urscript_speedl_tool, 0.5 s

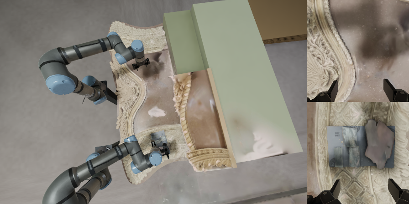R 20 1052 -196, 0 100 0, 27 0 -96, 87. L -96 974 493, 0 100 0, 92 0 38, 83. Camera 1191, 1 98 19, 100 -1 0

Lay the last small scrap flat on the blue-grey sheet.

halt
